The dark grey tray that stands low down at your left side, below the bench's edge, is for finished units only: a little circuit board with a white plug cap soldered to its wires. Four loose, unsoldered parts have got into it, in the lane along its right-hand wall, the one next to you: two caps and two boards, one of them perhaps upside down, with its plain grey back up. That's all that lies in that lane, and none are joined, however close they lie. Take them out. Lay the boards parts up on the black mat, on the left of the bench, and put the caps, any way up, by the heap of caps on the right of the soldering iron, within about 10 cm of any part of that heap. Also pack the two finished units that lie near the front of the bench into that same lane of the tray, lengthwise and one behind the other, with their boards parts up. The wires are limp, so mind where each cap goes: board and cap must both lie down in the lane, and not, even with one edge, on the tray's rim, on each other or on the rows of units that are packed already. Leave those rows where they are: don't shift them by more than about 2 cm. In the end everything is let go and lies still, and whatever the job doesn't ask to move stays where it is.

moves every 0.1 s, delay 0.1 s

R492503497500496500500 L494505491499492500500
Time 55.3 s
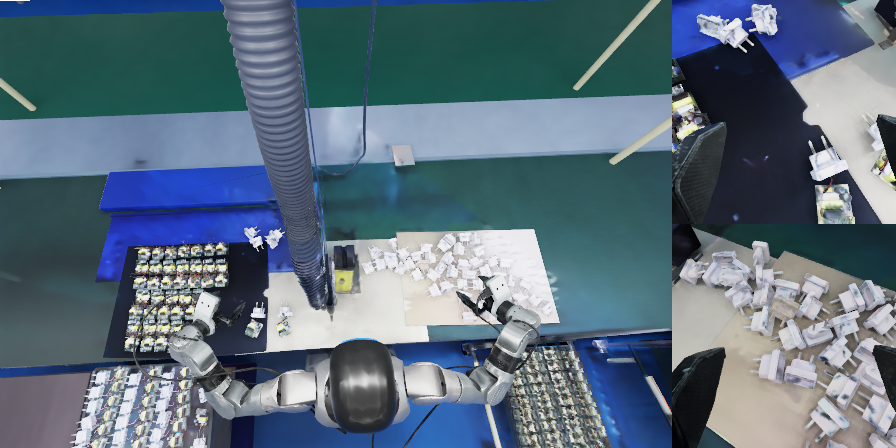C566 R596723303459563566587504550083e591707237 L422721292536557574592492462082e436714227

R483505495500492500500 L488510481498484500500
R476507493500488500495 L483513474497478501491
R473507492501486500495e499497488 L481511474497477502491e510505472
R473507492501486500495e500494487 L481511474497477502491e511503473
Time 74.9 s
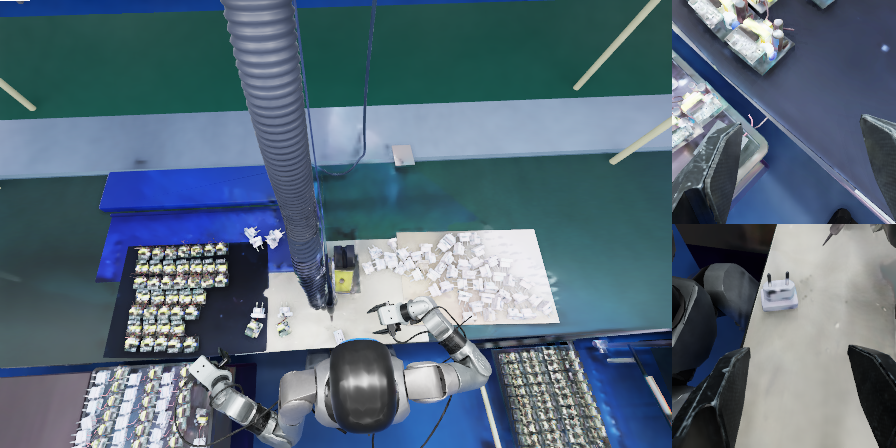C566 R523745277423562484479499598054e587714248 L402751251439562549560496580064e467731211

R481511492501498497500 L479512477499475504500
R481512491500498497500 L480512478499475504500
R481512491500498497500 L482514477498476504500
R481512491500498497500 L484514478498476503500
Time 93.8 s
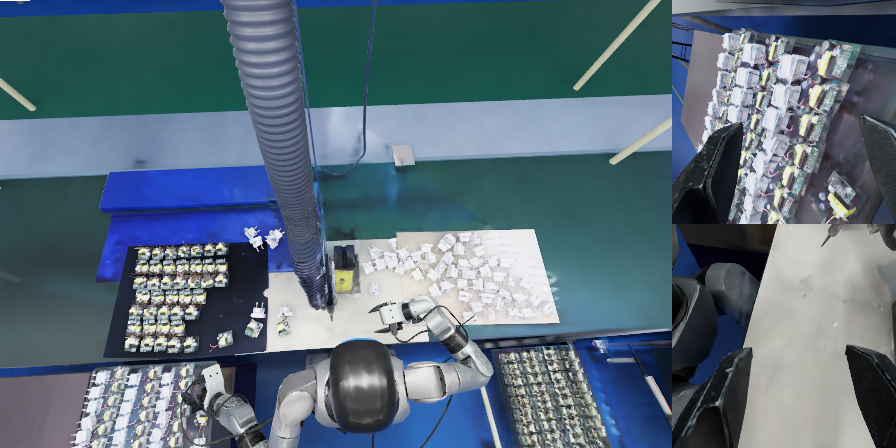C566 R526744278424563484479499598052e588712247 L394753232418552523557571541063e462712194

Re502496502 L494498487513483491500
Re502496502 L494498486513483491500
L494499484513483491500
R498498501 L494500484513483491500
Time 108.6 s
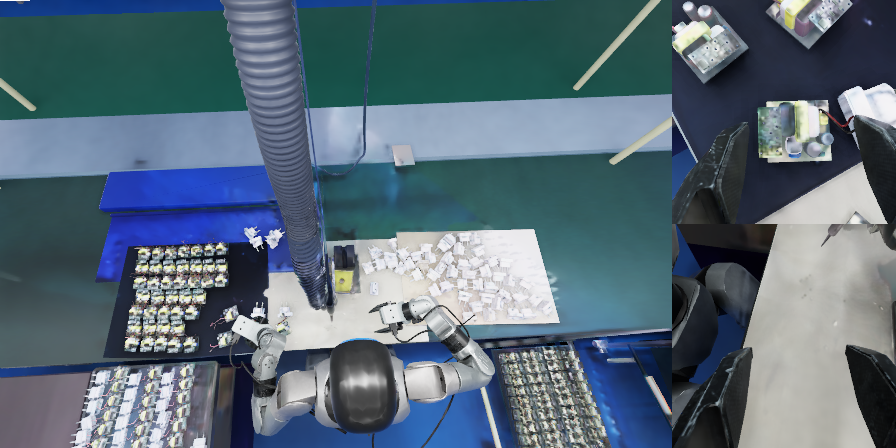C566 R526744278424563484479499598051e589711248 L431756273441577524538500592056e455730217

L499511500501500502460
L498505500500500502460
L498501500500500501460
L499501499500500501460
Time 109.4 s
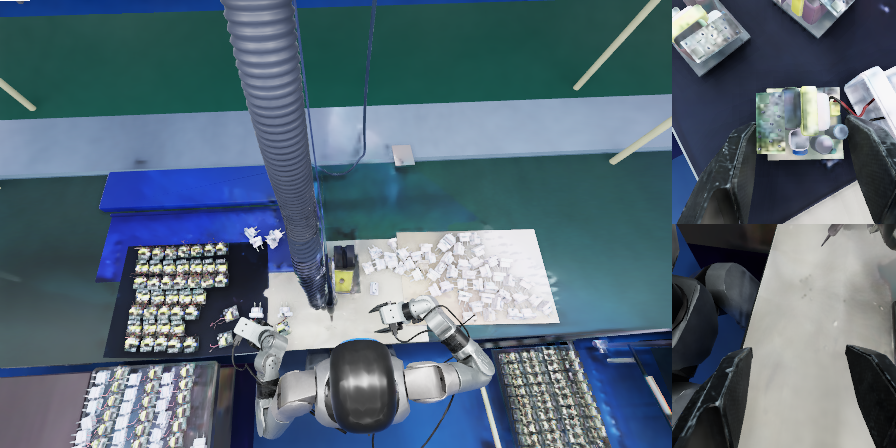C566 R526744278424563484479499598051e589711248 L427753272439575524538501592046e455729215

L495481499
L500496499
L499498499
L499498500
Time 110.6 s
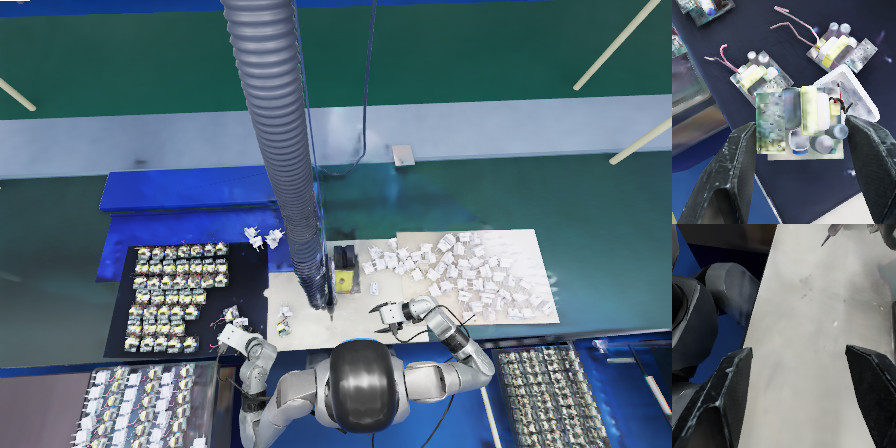C566 R526744278424563484479499598051e589711248 L421739264435570529541501591046e451718207

L472480479505499505490e504470472
L470486478505497504490
L468490476505496503490
L468494472502495503490
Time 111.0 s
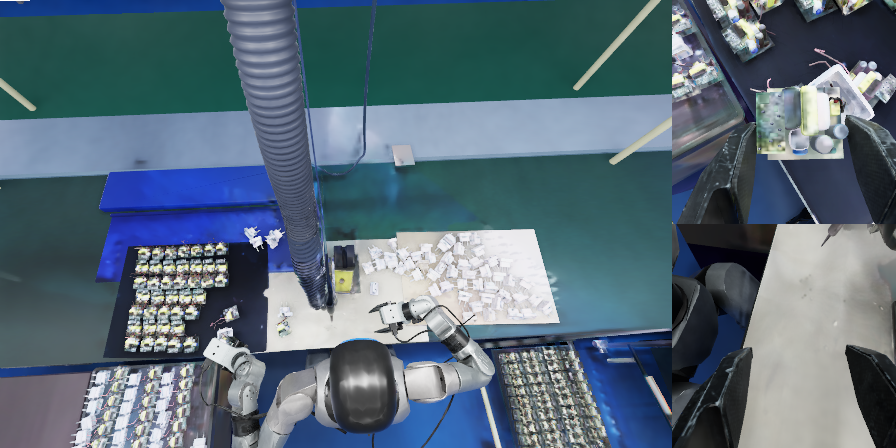C566 R526744278424563484479499598051e589711248 L413736256432567530540498592046e453710198

L468498468501495502490
L469502466500495501490
L470505464499494500490
L472507463499494500490
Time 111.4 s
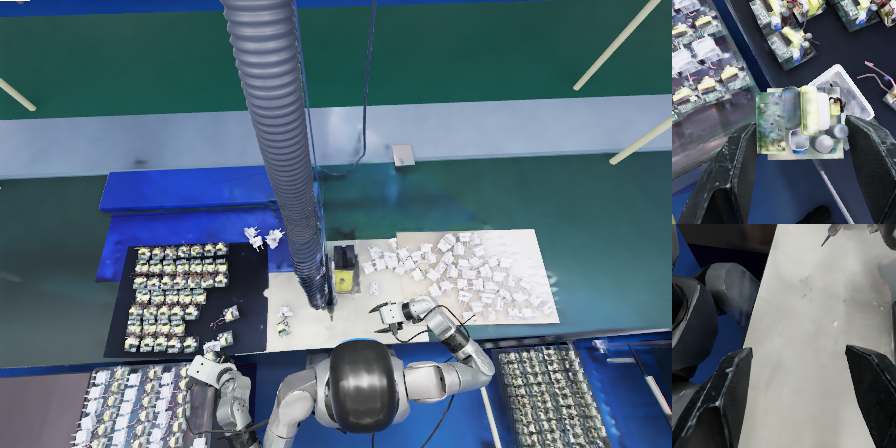C566 R526744278424563484479499598051e589711248 L405737246432568528536497593046e457706194

L473510461498494499490
L474512459497494499490
L476515461497494498490
L477518460497493498490
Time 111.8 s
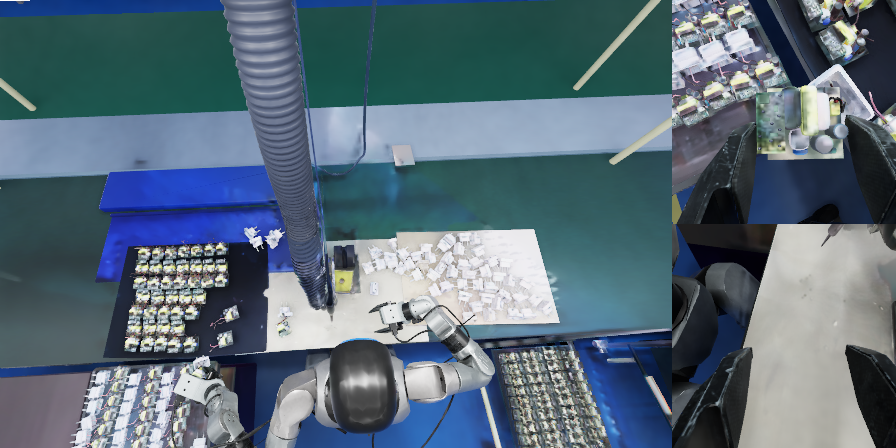C566 R526744278424563484479499598051e589711248 L398742235433570525532497595046e459705192

L479519462497494498490
L482525466497494497490
L485526471497494498490
L488525476497495498490
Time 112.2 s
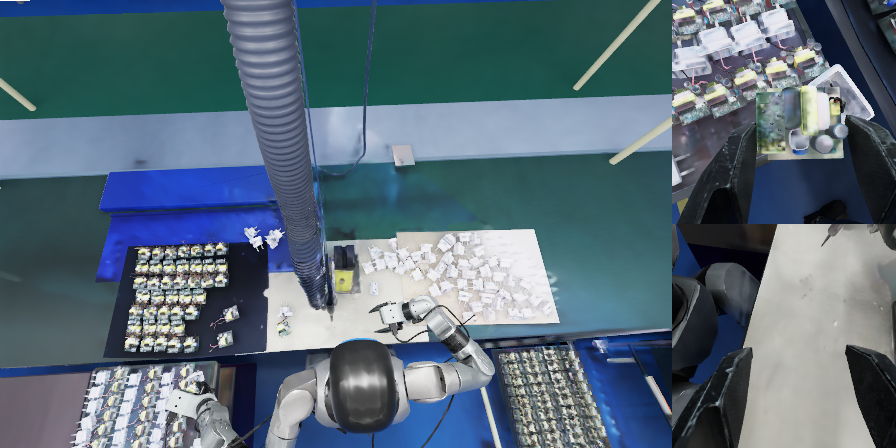C566 R526744278424563484479499598051e589711248 L394750227436574521527497596046e459706193

L492515482497497500490
L493513485497497500490
L494512488
L494513487498497500490
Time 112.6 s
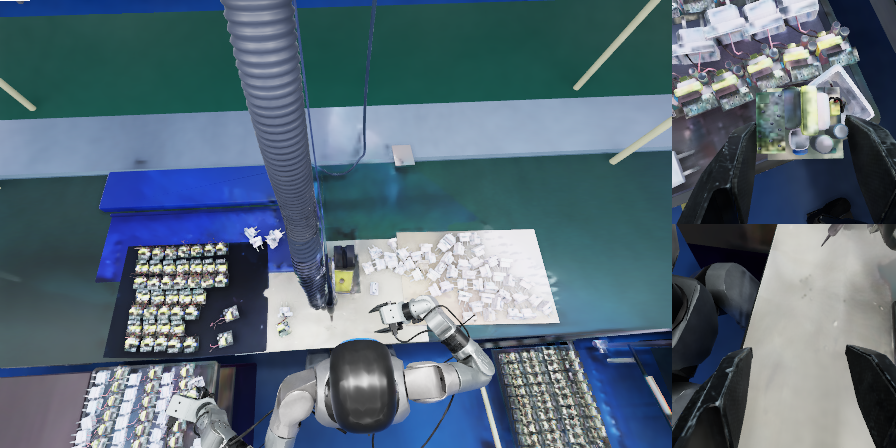C566 R526744278424563484479499598051e589711248 L392757224437575518525497597046e458708194

L494510487
L495508487498498500490
L495506489
L495506490498498500490
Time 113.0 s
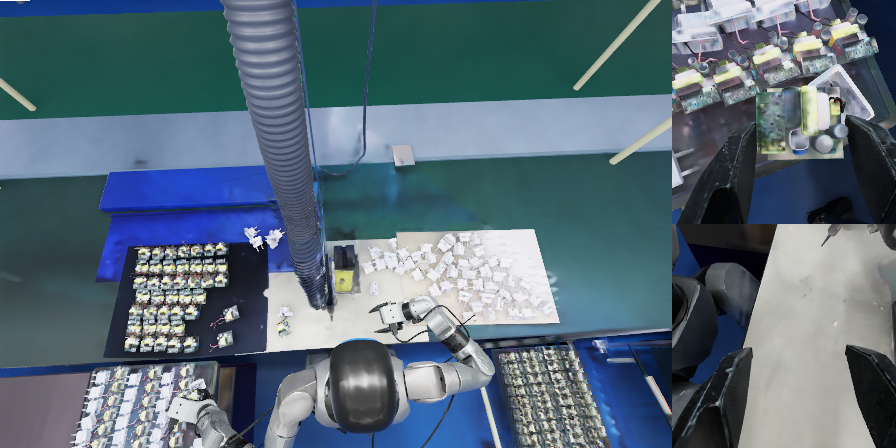C566 R526744278424563484479499598051e589711248 L392760222438576518524497597046e457710195

L495506491
L495506490
L496503491
L496500492
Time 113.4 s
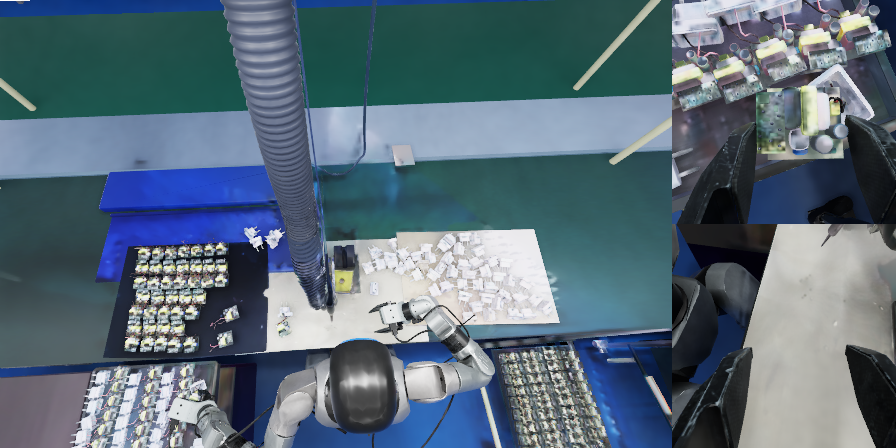C566 R526744278424563484479499598051e589711248 L391763221438577517523497597046e457711196

L497499493
L497498493
L497498493
L498498494
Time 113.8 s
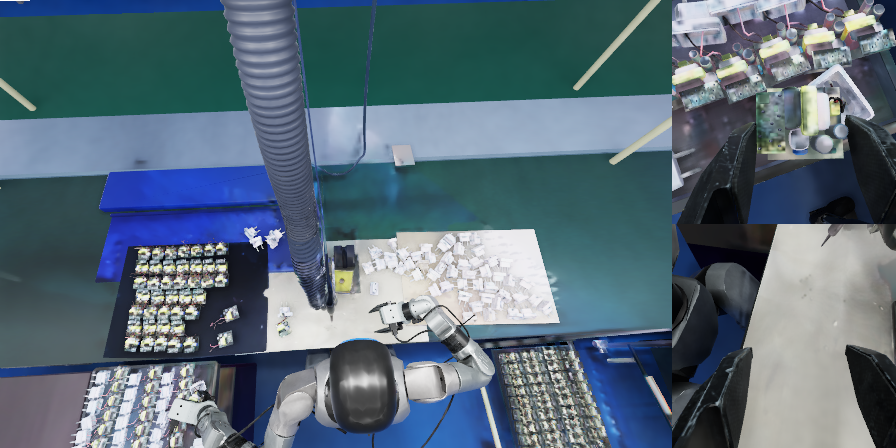C566 R526744278424563484479499598051e589711248 L391763221438577517523498597046e457711196

L498498495
L498499497
L499499498
hold
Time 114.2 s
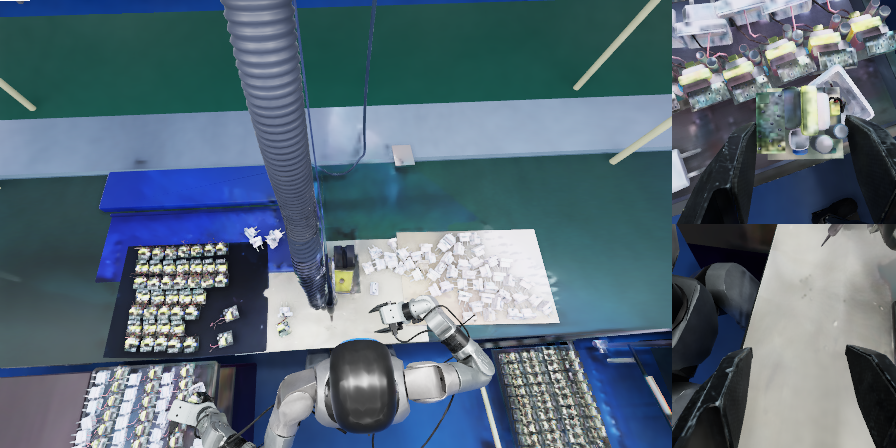C566 R526744278424563484479499598051e589711248 L391763220437576515523499597046e457711196

hold
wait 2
L501503510500507500490
L502506518500515500490
L502513512499511499490
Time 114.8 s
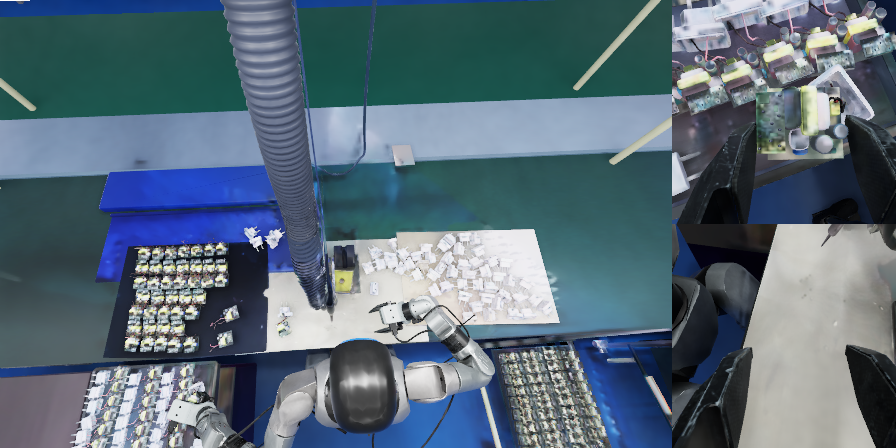C566 R526744278424563484479499598051e589711248 L391763222438576520530499596046e457711196

L501517502500503499490
L500519491500494499490
L499518484500490500490
L499519482499488499490
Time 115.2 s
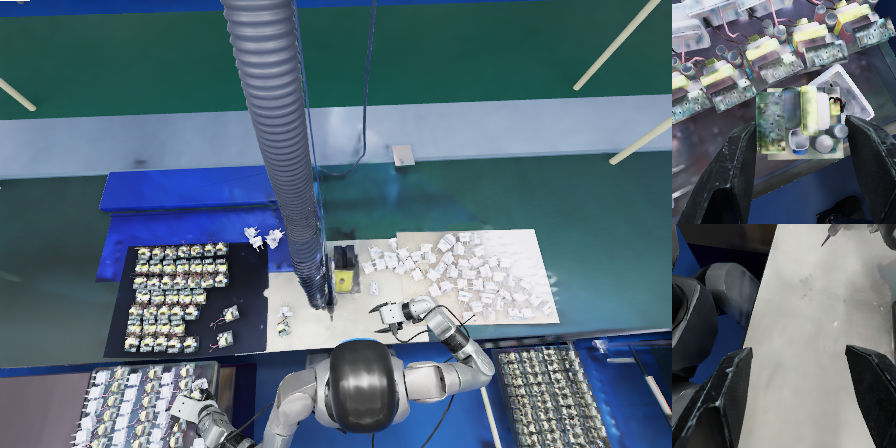C566 R526744278424563484479499598051e589711248 L390768220437576518526498597046e456714198

L499519485499489499490
L501515490499492499490
L501513491499493499490
L501512494500495499490
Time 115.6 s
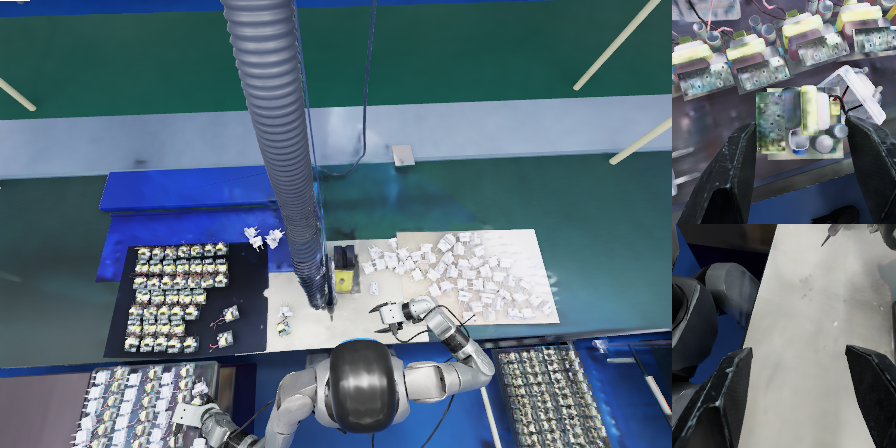C566 R526744278424563484479499598051e589711248 L390773216436576511515498599046e457717200

L501513494500495499490
L501512495499496499490
L502509497499497499490
L502509499
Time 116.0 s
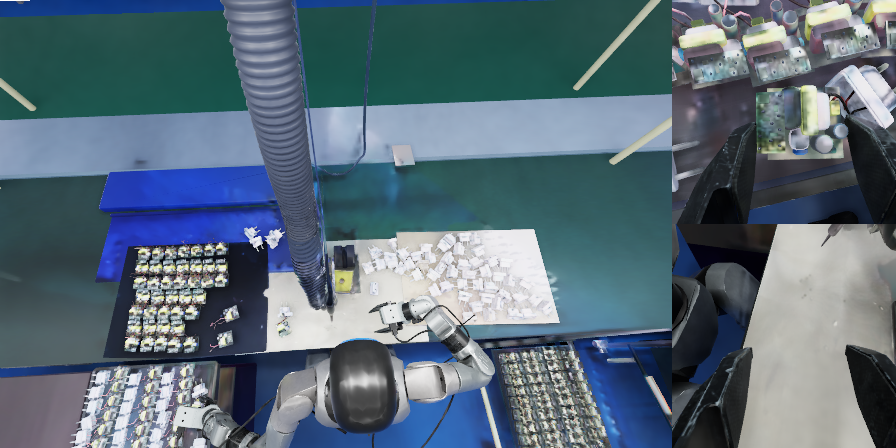C566 R526744278424563484479499598051e589711248 L390776214436576508510498599046e457718201

L502510500
L502512499
L502509501
L502506502
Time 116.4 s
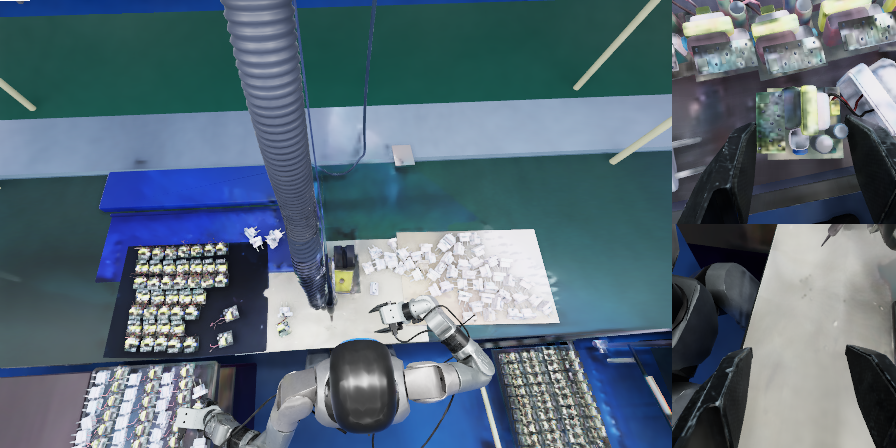C566 R526743278424563484479499598051e589711248 L390778213436576507509499600046e457719202

L502504503
L502504503
L502503503
L502503504
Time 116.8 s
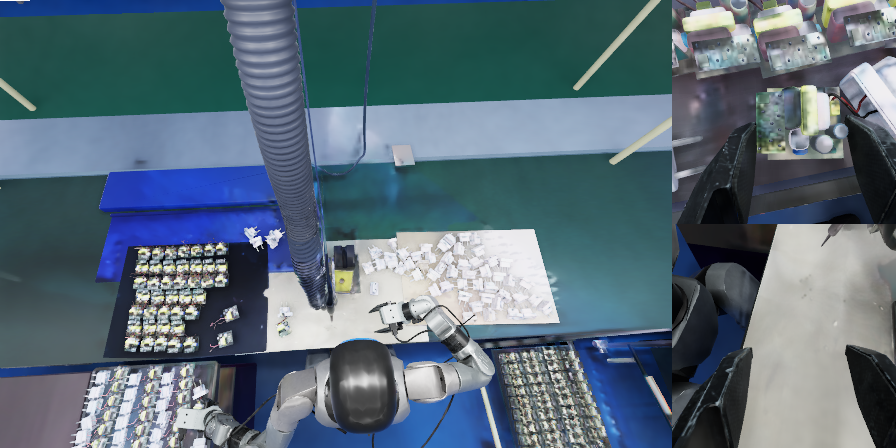C566 R526743278424563484479499598051e589711248 L390778213436576507509499600046e457720202

L502502503
L501502502
hold
hold
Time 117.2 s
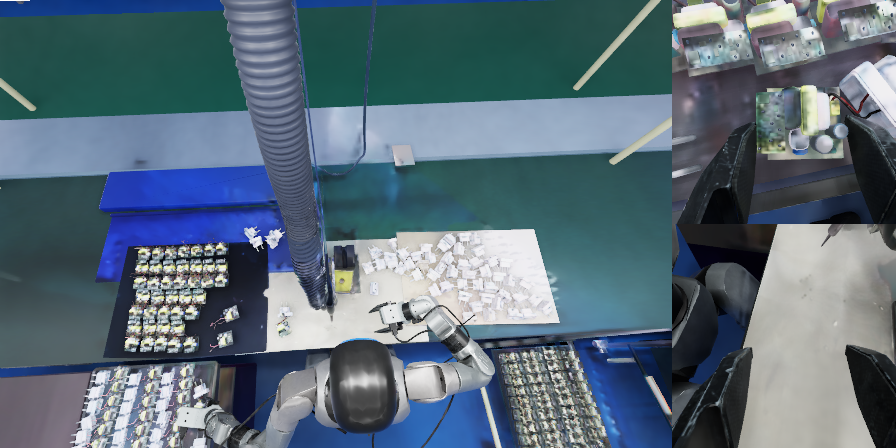C566 R526743278424563484479499598051e589711248 L390779214436577507510499600046e457720203

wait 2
L500500497500497500490
L501500494500495500490
L501500495501496500490
L500500494501496501490
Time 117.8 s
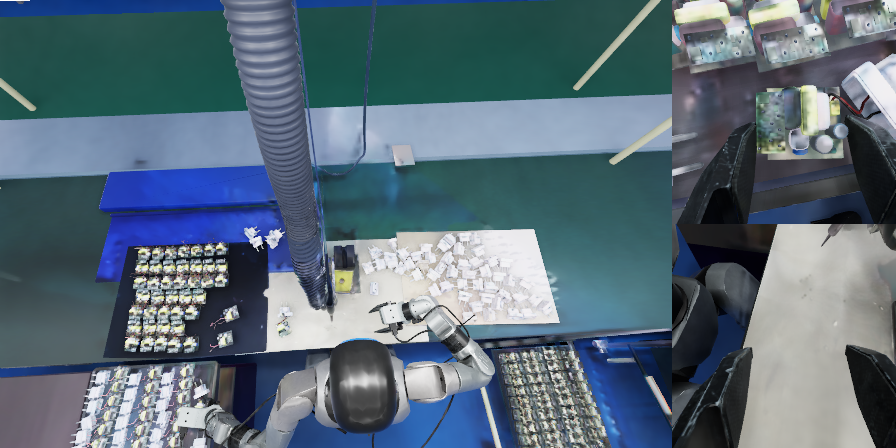C566 R526743278424563484479499598051e589711248 L390779213436577505508500600046e457720203

L499501494501496501490
L499500494501496501490
L499500495
L500500497
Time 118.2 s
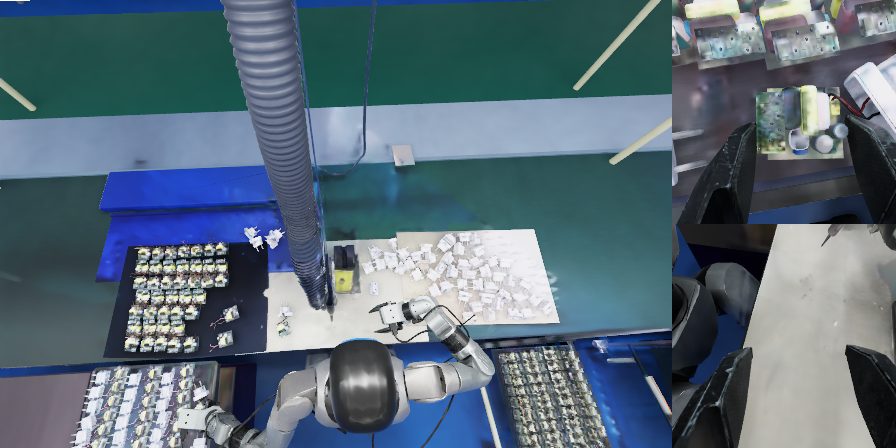C566 R526743278424563484479499598051e589711248 L390779212436577504506500600046e457720203

L500500497
L500500497
L501500497
L501500498
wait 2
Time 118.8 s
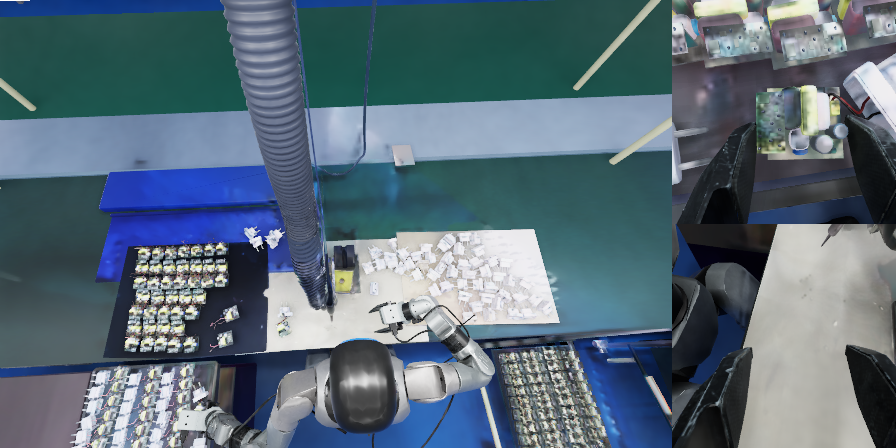C566 R526743278424563484479499598051e589711248 L390779211435576504504499600046e457720203

hold
L500500500500501499514
L500500500500501499509
L500500500500500500507
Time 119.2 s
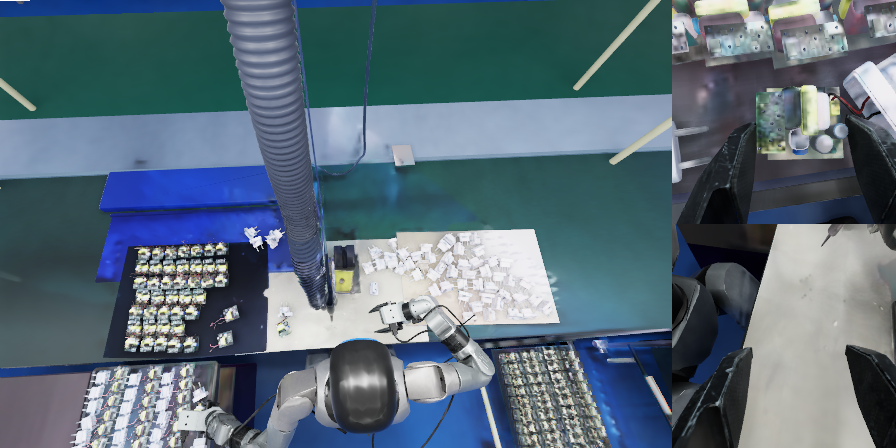C566 R526743278424563484479499598051e589711248 L391780211436577503504499600055e457720203

hold
hold
hold
L500493500
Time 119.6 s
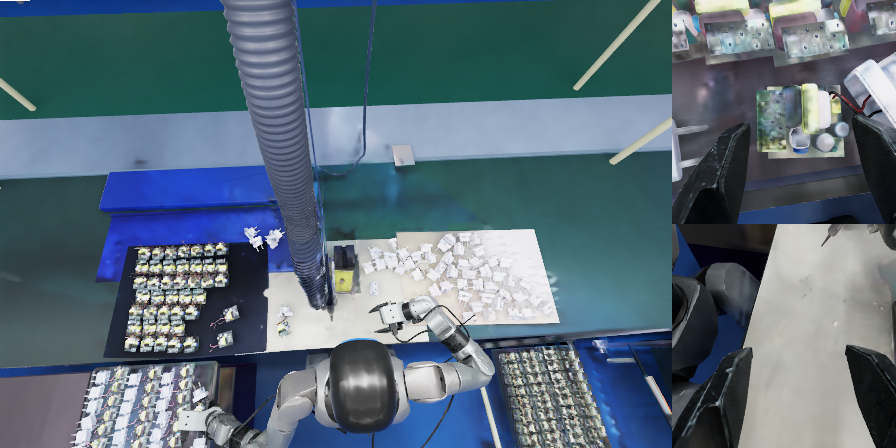C566 R526743278424563484479499598051e589711248 L390780211436577504504499600055e457720202

L500488500
L500484501
L500484501
L502476490501498500500
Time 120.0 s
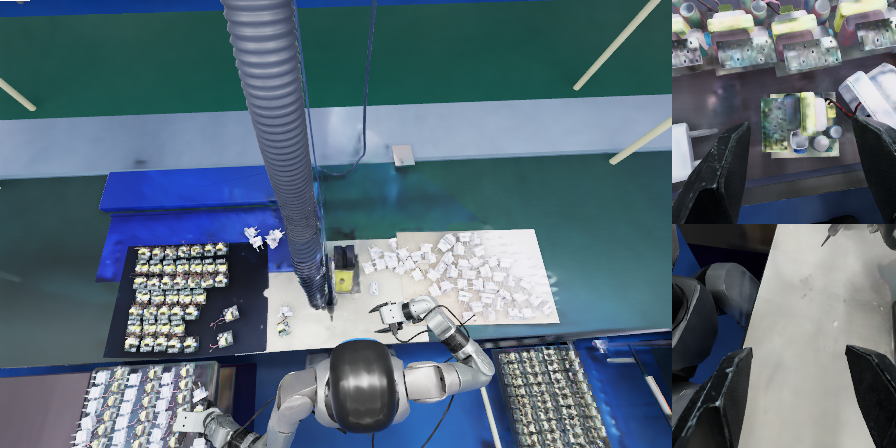C566 R526743278424563484479499598051e589711248 L390775211435576504505499600055e459717199

L503469479501496501500
L505477471501492503500
L505489472501490505500
L505498473501490505500
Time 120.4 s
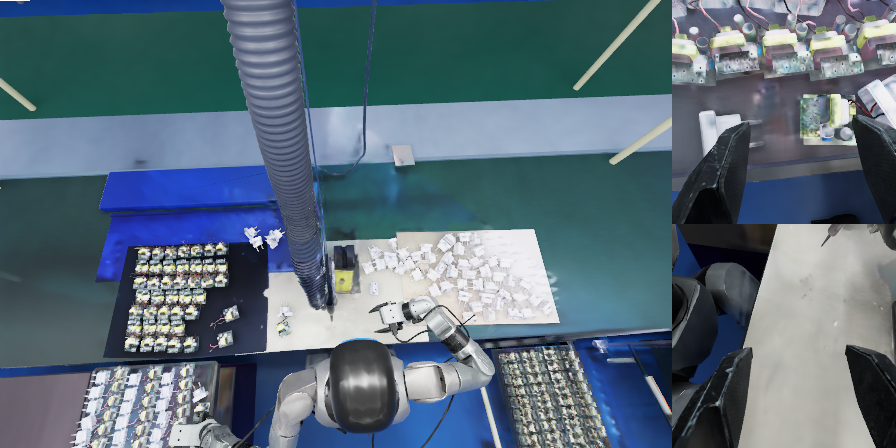C566 R526743278424563484479499598051e589711248 L393768203434575499497499600055e462713195

L501497481500494504500
L500496483499495504500
L501498481499494503500
L502499480498494503500
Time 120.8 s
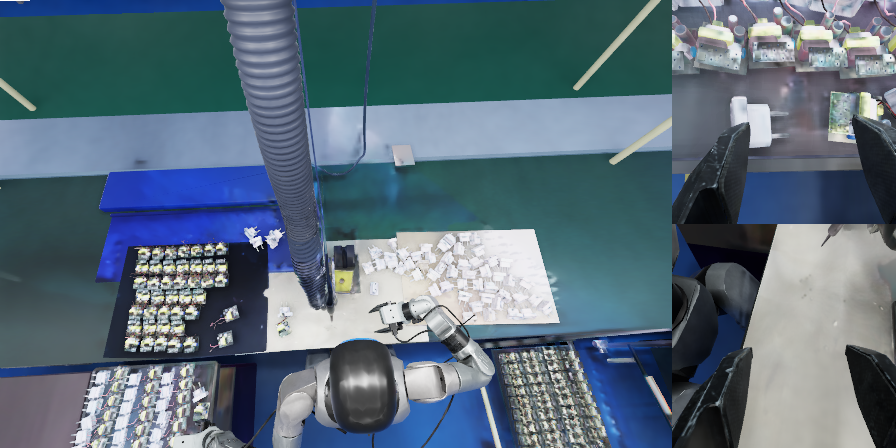C566 R526743278424563484479499598051e589711248 L394768197432573495490497599055e465714194

L501498482498495503500
L502499485499496502500
L502499486499496502500
L501498486498497502500
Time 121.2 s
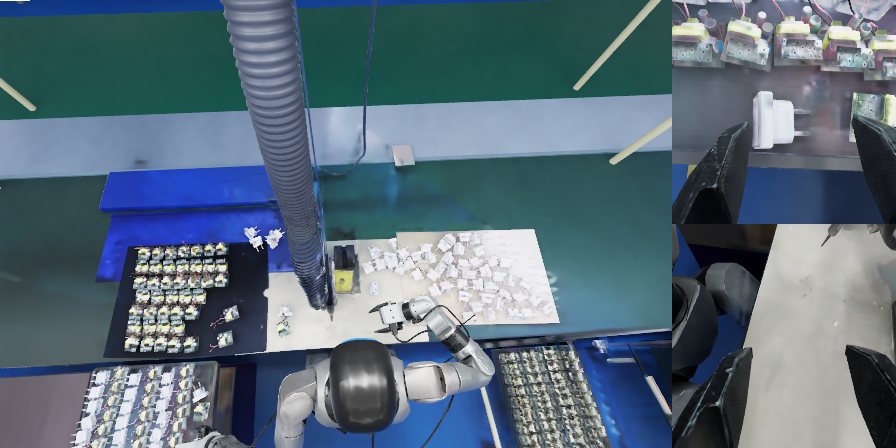C566 R526743278424563484479499598051e589711248 L395768193430571491485497599055e467715194

L502498486498497502500
L501498488498497502500
L501499490499497501500
L500498492
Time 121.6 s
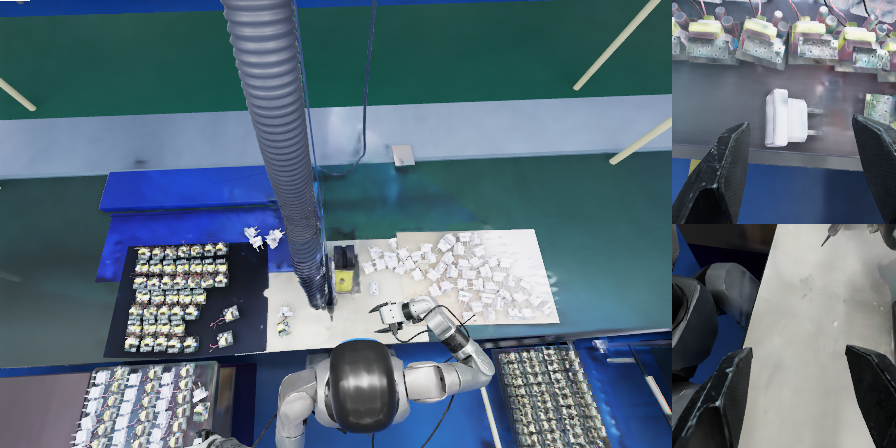C566 R526743278424563484479499598051e589711248 L395768191430570489482497598055e468715194

L500499494
L500499496
L500499496
L500499496
L500499496
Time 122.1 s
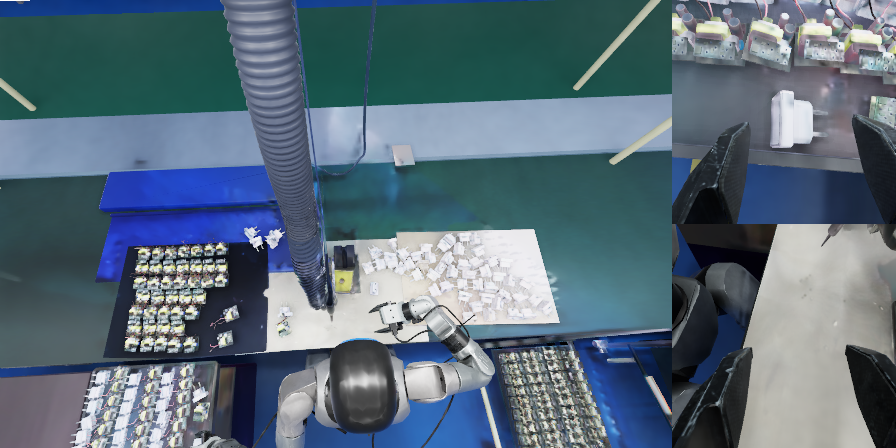C566 R526743278424563484479499598051e589711248 L395768190430570488481498598055e468715194

L500499497
hold
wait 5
L496515500500501500500
L492529500
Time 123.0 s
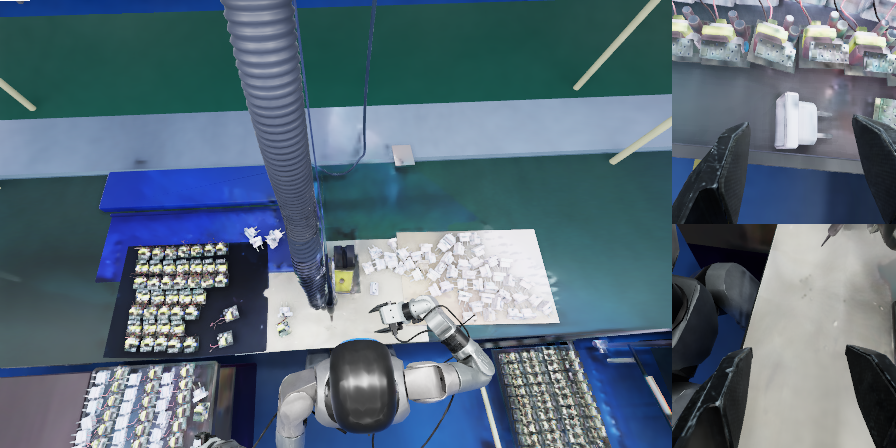C566 R526743278424563484479499598051e589711248 L395768190429570488482498598055e467716195

L492529498
L494525497498501500500
L494523498
L496516500499502500460
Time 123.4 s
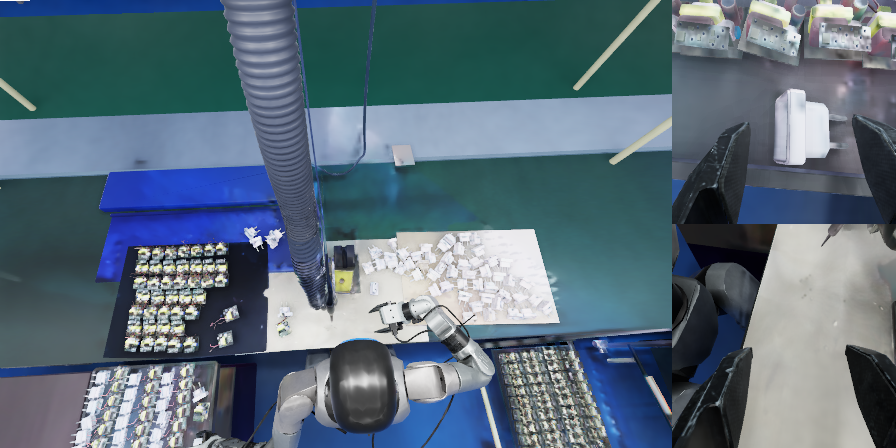C566 R526743278424563484479499598051e589711248 L392779189429570488482498598048e462720200

L499508499499501500460
L501503501500501500460
L500502503500501500467
L500502505500501500467
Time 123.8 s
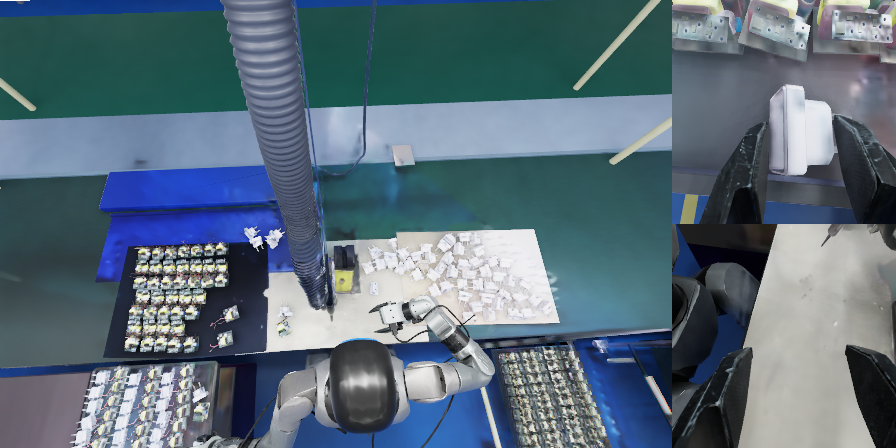C566 R526743278424563484479499598051e589711248 L392780188429569488482499598034e460721202

L500502505500501499467
L502489505
L504475504
L505464505
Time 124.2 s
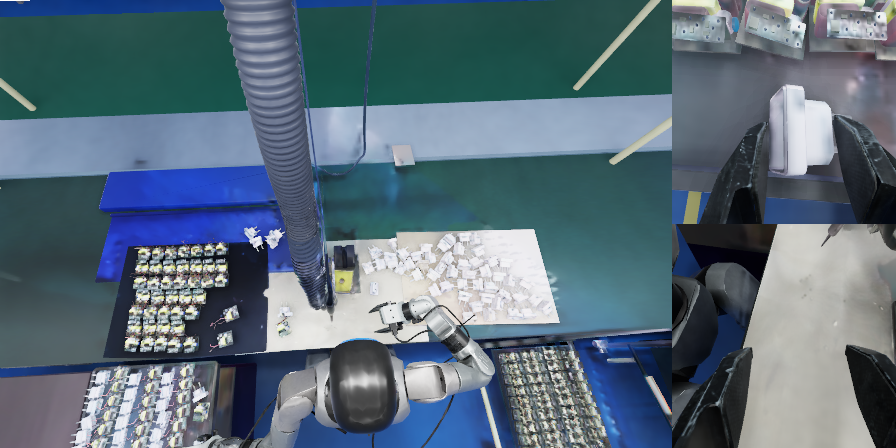C566 R526743278424563484479499598051e589711248 L393776188429570488484501599033e462719199

L505462506
L502475506
L500488504
L499496501
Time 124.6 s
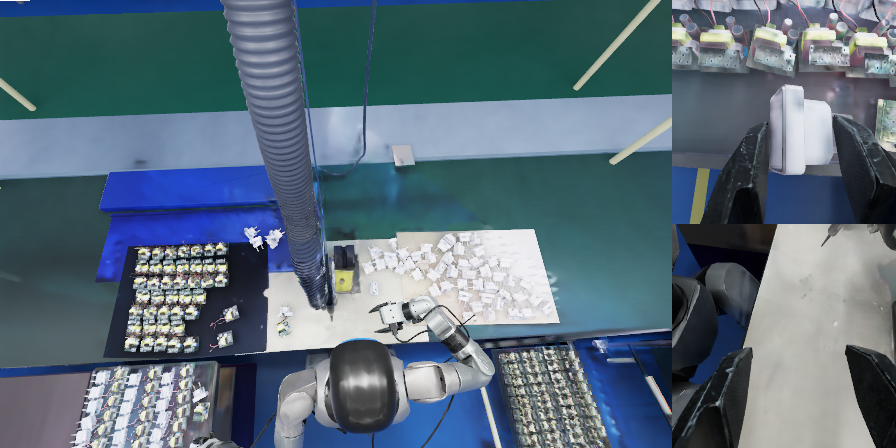C566 R526743278424563484479499598051e589711248 L394768190430570489484500599033e466714194

L499496499
L499496499
L499497497
L499498497
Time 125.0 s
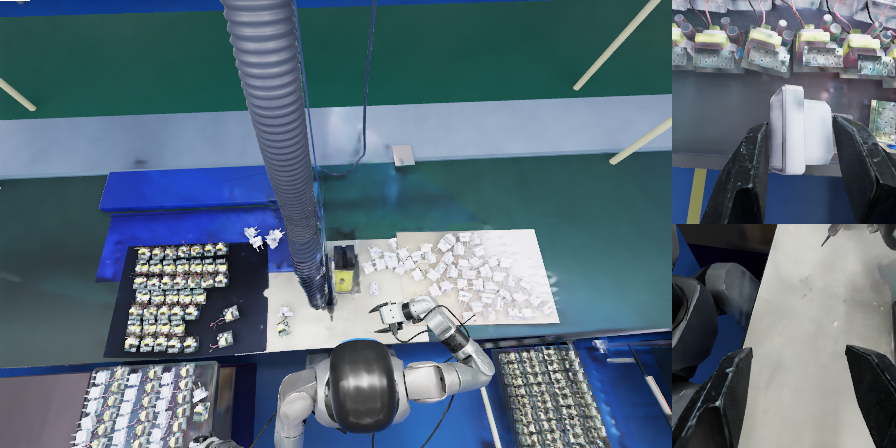C566 R526743278424563484479499598051e589711248 L394767190429570489484499599033e466714194

L499498498
L500499498
hold
hold
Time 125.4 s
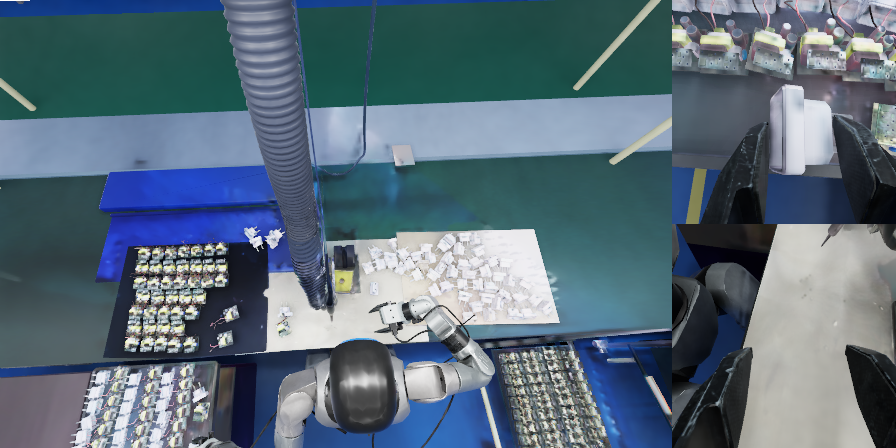C566 R526743278424563484479499598051e589711248 L394767190429570489483499599033e467714194

hold
L504495514500508501490
L507490528500515501490
L506492527500514500490
L506492533500517500490
L509491535500519500490
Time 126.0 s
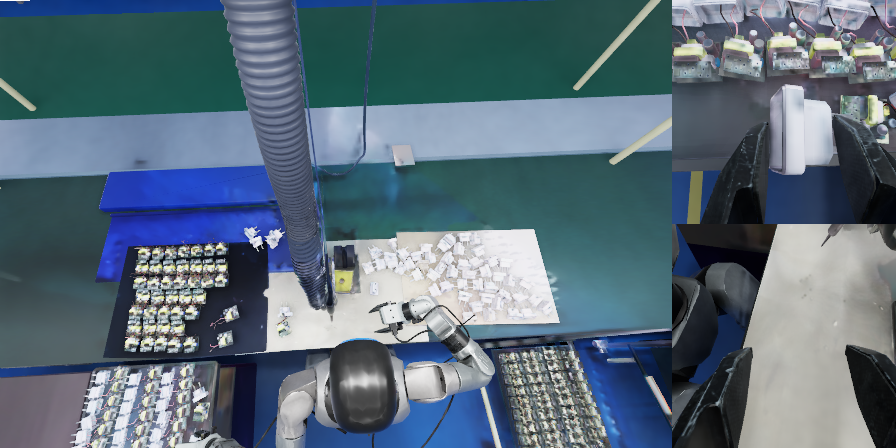C566 R526743278424563484479499598051e589711248 L396764197428569499496498600033e469711192

L507492529500516500490
L508492530500516500490
L510491534499518499490
L507492529499515500490
